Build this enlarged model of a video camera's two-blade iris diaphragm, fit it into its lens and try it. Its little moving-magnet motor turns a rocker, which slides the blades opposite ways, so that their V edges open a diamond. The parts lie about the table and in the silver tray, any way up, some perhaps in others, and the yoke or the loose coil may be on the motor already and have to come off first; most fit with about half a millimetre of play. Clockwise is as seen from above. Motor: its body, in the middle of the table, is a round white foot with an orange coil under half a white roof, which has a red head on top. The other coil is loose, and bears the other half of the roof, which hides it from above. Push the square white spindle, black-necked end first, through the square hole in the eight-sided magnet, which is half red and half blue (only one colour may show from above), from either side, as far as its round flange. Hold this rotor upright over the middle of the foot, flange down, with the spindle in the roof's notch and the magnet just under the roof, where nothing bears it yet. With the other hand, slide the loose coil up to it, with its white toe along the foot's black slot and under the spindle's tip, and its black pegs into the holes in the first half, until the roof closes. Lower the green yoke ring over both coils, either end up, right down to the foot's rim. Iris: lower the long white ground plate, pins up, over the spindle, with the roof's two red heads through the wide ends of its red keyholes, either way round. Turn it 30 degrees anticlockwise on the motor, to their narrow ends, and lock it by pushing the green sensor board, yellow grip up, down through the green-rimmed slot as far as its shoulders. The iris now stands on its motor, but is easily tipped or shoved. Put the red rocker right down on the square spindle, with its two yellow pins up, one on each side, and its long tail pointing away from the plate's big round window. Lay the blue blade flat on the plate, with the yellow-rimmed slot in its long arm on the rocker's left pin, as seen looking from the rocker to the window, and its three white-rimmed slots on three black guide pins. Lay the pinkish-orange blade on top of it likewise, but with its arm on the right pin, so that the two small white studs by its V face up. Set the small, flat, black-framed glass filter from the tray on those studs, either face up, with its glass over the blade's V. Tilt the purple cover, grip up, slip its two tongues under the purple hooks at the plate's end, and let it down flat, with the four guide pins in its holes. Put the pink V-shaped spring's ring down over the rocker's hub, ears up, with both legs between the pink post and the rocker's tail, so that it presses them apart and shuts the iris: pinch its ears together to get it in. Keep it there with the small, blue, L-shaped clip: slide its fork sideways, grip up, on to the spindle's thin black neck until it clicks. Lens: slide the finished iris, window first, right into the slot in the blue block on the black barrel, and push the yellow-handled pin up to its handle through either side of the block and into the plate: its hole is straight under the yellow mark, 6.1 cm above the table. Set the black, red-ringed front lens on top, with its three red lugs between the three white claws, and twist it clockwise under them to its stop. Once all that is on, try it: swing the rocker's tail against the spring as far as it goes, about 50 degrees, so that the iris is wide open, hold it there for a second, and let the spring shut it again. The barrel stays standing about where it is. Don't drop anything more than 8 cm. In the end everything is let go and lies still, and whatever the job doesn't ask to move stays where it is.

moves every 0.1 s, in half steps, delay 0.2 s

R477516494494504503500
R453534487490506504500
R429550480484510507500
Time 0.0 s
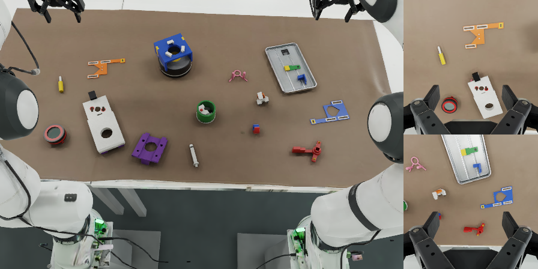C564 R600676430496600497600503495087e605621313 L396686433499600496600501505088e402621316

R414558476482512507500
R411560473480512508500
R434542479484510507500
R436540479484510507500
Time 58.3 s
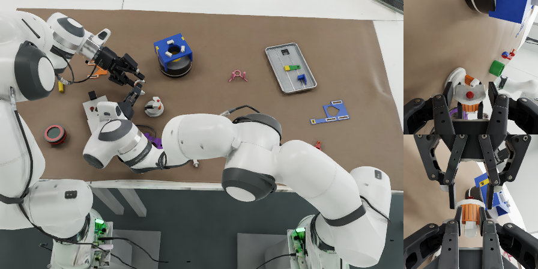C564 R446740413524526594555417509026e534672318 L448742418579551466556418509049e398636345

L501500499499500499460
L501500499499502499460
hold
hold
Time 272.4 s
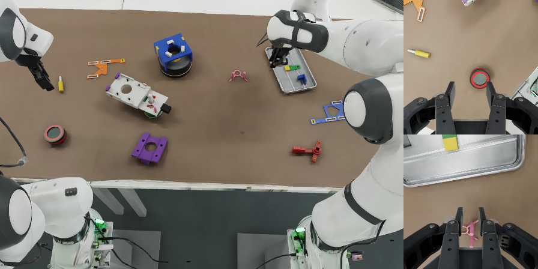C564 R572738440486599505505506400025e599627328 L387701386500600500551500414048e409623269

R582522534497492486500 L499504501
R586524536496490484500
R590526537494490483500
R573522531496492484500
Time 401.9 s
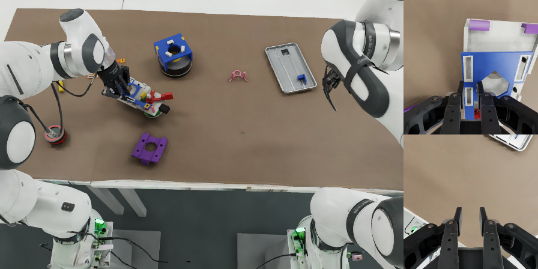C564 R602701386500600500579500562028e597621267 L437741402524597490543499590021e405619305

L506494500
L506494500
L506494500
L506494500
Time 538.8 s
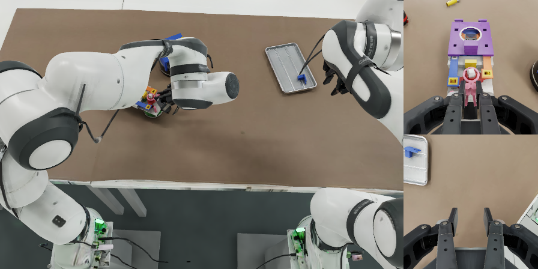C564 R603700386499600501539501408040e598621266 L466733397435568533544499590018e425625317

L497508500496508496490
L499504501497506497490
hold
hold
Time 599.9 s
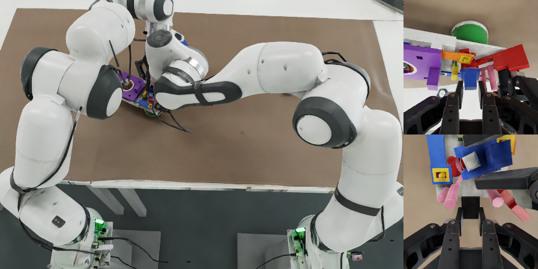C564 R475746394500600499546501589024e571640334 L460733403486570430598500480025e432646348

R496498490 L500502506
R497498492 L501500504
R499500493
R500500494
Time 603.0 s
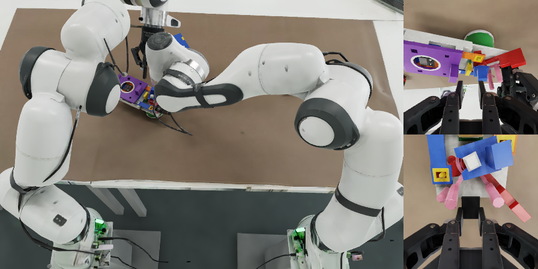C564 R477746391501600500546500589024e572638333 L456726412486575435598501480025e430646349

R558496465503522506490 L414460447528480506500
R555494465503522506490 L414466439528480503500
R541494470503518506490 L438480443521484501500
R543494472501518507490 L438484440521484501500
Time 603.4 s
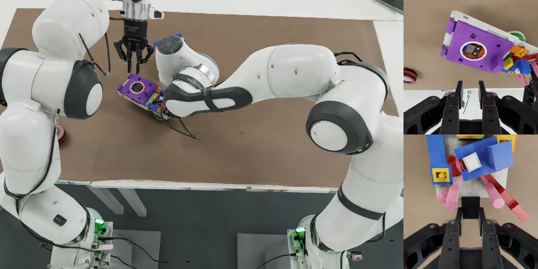C564 R485746388501600500552499585024e576633329 L444719412488582445599506487025e423635340

R543494472501520507490 L435488443523482503500
R547494473501522507490 L424486443525482503500
R538494476503518506490 L444490449520484500500
R541494476503520506490 L441486446521484499500
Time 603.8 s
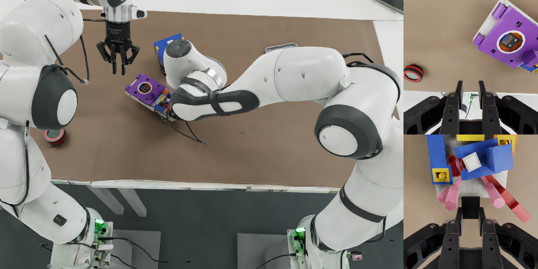C564 R490746386501600499557500582024e579630325 L433715408489588453599508493025e415626327

R542494477503522506490 L435486446524482499500
R548494478503526506490 L425484445527480499500
R540494480503522506490 L444490449523482497500
R544494482504524507490 L441488446523482494500
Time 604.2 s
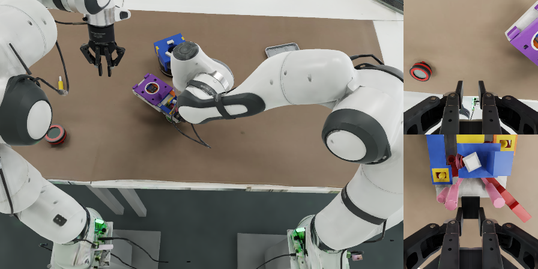C564 R495746384502600499562499578024e582628322 L423712404490592462599510499025e407621316

R547494485504526507490 L435488446524480496500
R552494485504530507490 L427488446527480496500
R544494487504524507490 L445494453521482496500
R545494494504528507490 L445492450521482493500
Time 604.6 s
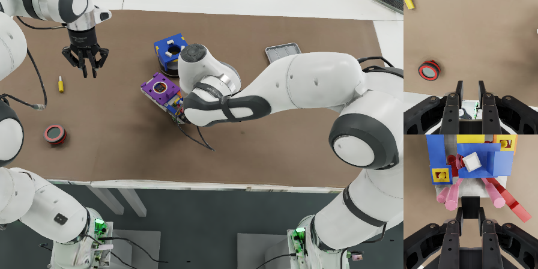C564 R500746382502600499568500573024e584626319 L413708400492596472599510506025e399619303

R547494499504534507490 L441492449524482493500
R549494504504538507490 L434492450527480493500
R541494504506532506490 L453498456521484493500
R537494511506532506490 L462498456520484492500
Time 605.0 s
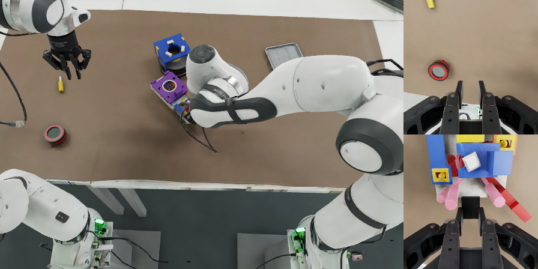C564 R506746381501600499575500566024e586624315 L402705396494598481599509513025e392619291

R531494517506534506490 L469500460517486492500
R527494521506534506490 L470502465516486493500
R525494523504532507490 L472504469514488494500
R521492518504526507490 L483508474511490494500
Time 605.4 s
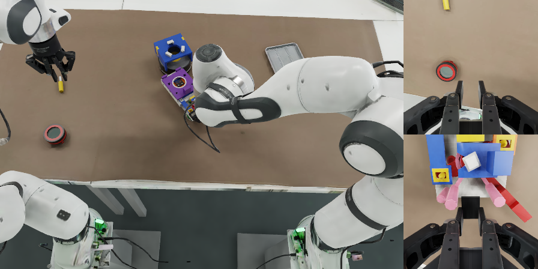C564 R510746382502600499583499556024e587623314 L394702392496599490598506519025e388621280

R516492513504520507490 L490510476510490493500
R511492509506516506490 L493512479510490493500
R508492506506512506490 L492510480510490493500e490516456
R507492504506512506490 L490510479510490493500e490516456
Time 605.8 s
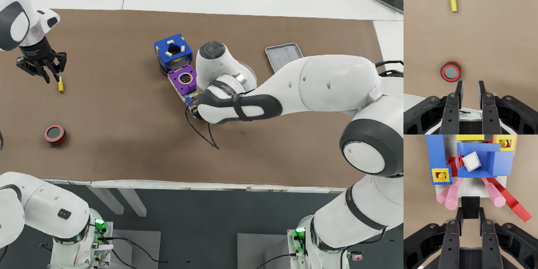C564 R512746384502600499587499550024e588623314 L390701390497600494598504522025e386622274

R507492504506510506490 L492508477509492494500
R507492504506508506490 L493508476509494494500
R506492503504506504490 L499508479509496494500
R501492501 L504510482507496496500
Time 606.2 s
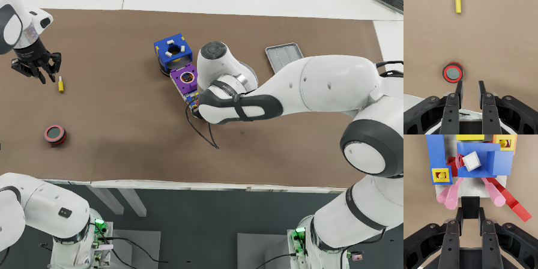C564 R512746385501600499588499547024e588623314 L387700389498600497597503525025e386623271

R497494500 L507512484506496494500
R494496500 L509514486504498496500
R492496500 L509514486504498496500
R492496500 L509514486504498496500
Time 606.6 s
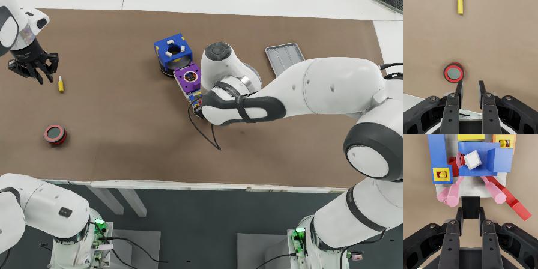C564 R514746385500600501590500544024e589622312 L386700388499600498597502526025e386624269

R492496500 L507512487
R492496500 L506506489
R492496500 L503502494
R492498500
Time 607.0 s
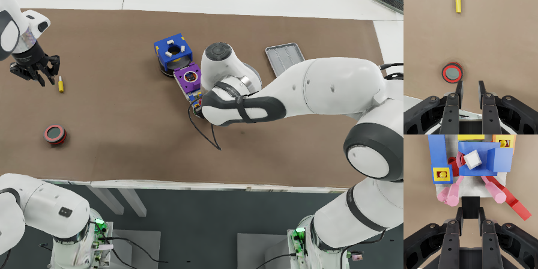C564 R514746385500600501590500544024e589622312 L387701387500600499597501525025e385625268

R492498500
R492498500
R492498500 L500502503
R494500500 L500500503
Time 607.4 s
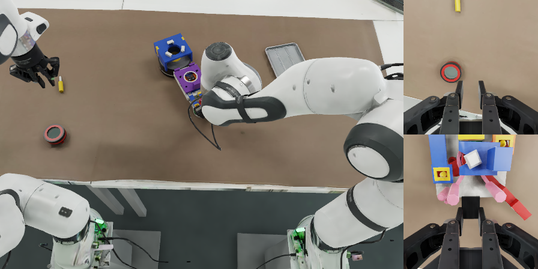C564 R514746385500600501590500544024e589622312 L387701386501600501596499526025e385626266

R496502499
hold
hold
hold
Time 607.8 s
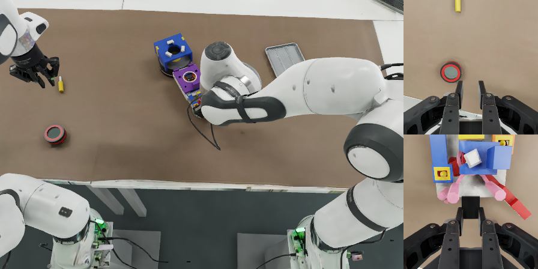C564 R513745385499600502590500544024e589622312 L387701386501600501596499527025e385626266

hold
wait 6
L500498503
hold
hold
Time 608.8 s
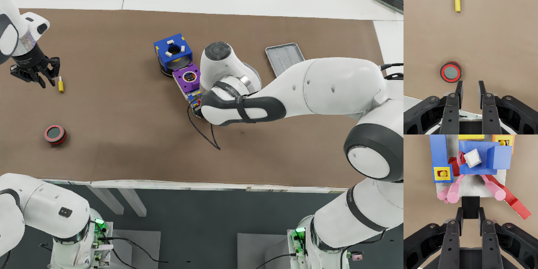C564 R513745385499600502590500544024e589622312 L387702386500600500596500526025e385625266

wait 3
R500504500503498503490
R499504501506498503490
R499506501510498504490
R497506503514498506490
R500506503517498506490
R504504504518498504490
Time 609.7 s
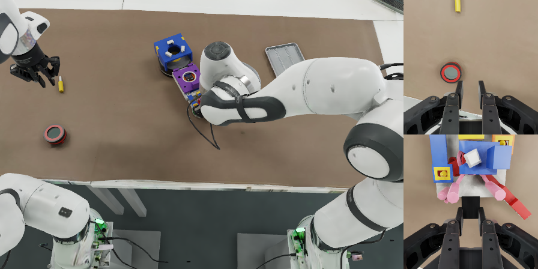C564 R512745385499600502589500545024e589622312 L387701387500600500596500526025e385625267

R507500510517500503490
R510498513516500501490
R510496516513500501490
R507496518511502500490
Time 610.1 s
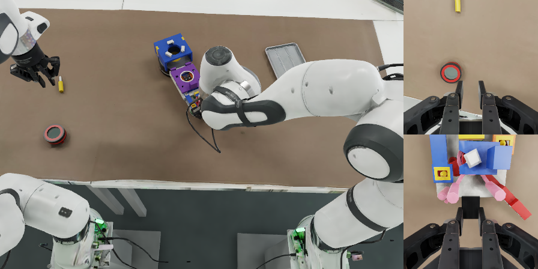C564 R511746385496600505589501546024e589622312 L387701387500600500596500526025e385625267

R507496521511502500490
R504496527511502500490
R501496530511502500490
R500496534511502500490
R500494534511502500490
R500494531511502500490
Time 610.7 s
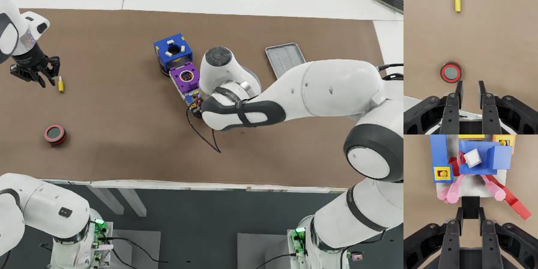C564 R511746386496600506589501546024e589622312 L387702387500600500596500526025e385625267

R501494530510502501490
R503496528510504501490
R503496528510504501490
R503496528510504501490
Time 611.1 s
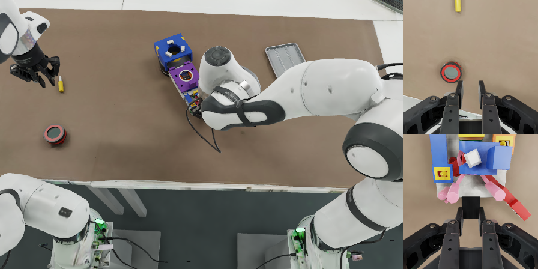C564 R510746386496600506588501547024e589622312 L387702386500600500596500526025e385625267

R504496524508502500490
R507496518506502500490
R508496511
R506496506
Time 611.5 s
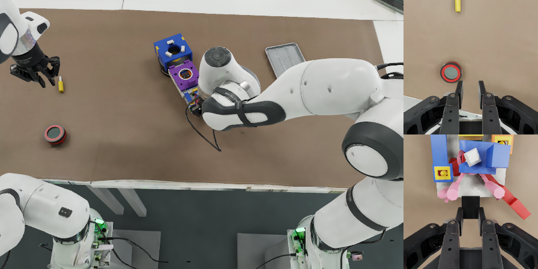C564 R510746389495599509589500546024e588622313 L387702386500600500596500526025e385625267

R504496501
R504496499
R503496497
R503496497
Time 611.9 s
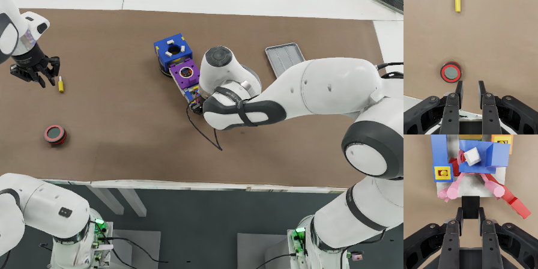C564 R510746390495599511589499546024e589623313 L387702386500600500596500526025e385625267

R503496497
R503498497
R503498497
R503498497
R503498497
R503498497
R503496497
R501494499501500499490
R500492500
R500492503
R497492506
R494494508
R493494510
R491496514
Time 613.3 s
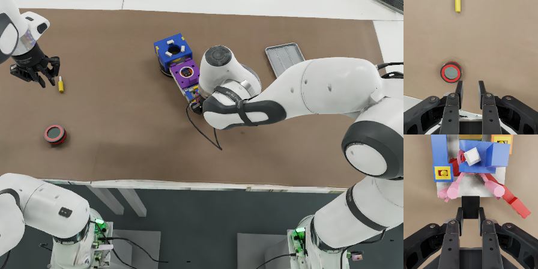C564 R510746390496599511589499545024e589623313 L387702386500600500596500526025e385625267

R490496516
R489498517
R486500520
R486502520
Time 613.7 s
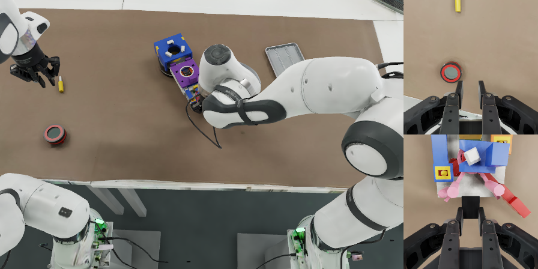C564 R510745391496599511589498545024e589623313 L387702386500600500596500526025e385625267

R484504521
R483506520
R483506520
R483508520
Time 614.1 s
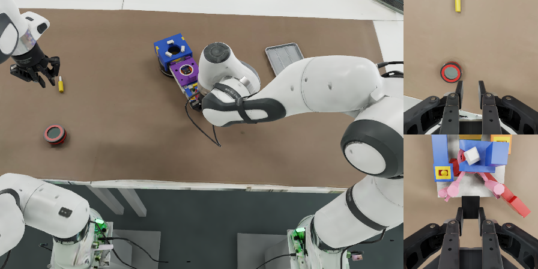C564 R510744392496599511590498545024e588623314 L387702386500600500596500526025e385625267

R486508517
R487510513
R489510511
R490510510
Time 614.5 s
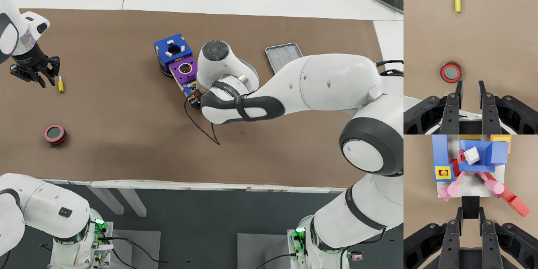C564 R509744394496599512590498544024e588623315 L387702386500600500596500526025e385625267

R491510508
R491510508
R491510508
R494508506
R496506501
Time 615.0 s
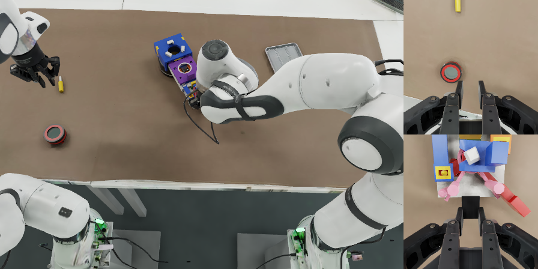C564 R508744395496599512589498545024e588624316 L387702386500600500596500526025e385625267

hold
hold
hold
hold
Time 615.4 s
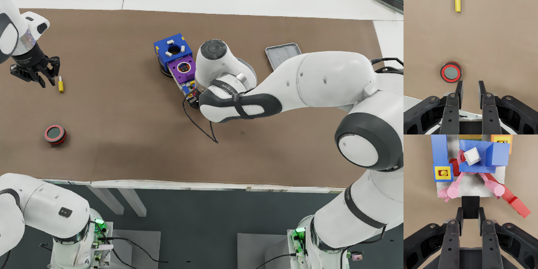C564 R508745395496599511589499545024e587624317 L387702386500600500596500526025e385625267

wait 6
R496498504
R494498511504500501490
R489498520
R486498528
R479498538
R473500547
R472504551
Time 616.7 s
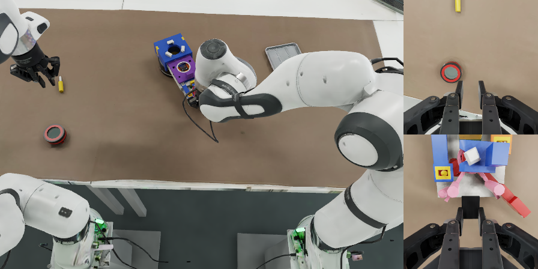C564 R507745397496599512589498546024e587625318 L387702386500600500596500526025e385625267

R470506552
R470506549
R472506548
R472506548
